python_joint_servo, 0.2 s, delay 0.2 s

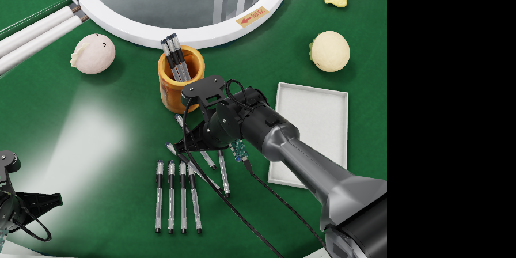R joints 31 114 -83 4 47 5, 376 -52 75, 24 18 -95, -43 90 6, 23. L joints -14 75 -36 13 46 -38, 227 286 76, 23 12 -97, -30 95 5, 9. Camera 7 -9 850, 45 -1 -89, 0 -100 2
right.servo_j([0.533, 1.982, -1.452, 0.065, 0.816, 0.085])
right.gripper.move(0.023)
left.servo_j([-0.246, 1.309, -0.628, 0.231, 0.801, -0.658])
left.gripper.move(0.009)

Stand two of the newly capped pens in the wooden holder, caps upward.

right.servo_j([0.552, 2.050, -1.473, 0.040, 0.778, 0.020])
right.gripper.move(0.024)
